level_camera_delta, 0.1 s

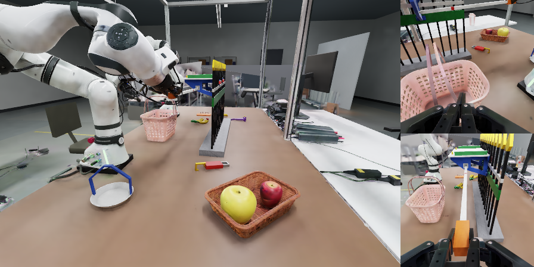R -113 91 772, 18 48 86, 98 -2 -20, 25. L -419 187 1278, 72 50 -48, -56 0 -83, 0. Camera 454, 0 32 95, 100 0 0

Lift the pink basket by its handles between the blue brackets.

R501499503501500500476 L500500500
